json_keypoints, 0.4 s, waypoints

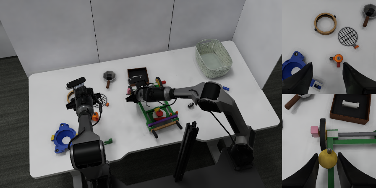R 365 74 87, 59 11 -80, 17 -99 -1, 28. L 296 322 200, 48 10 -87, 22 -98 0, 46. Camera -433 230 1231, 57 -12 -81, -21 -98 0
{"right": {"points": [294.7, 60.5, 183.5, 361.2, 97.7, 87.7, 369.3, 50.6, 87.0]}, "left": {"points": [238.6, 309.8, 304.7, 303.5, 290.2, 200.3, 288.9, 354.6, 200.0]}}

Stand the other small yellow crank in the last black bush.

{"right": {"points": [294.4, 56.1, 178.8, 362.4, 81.1, 82.6, 366.0, 61.4, 82.1]}, "left": {"points": [238.7, 310.0, 304.5, 303.7, 289.8, 200.1, 288.9, 355.4, 199.9]}}
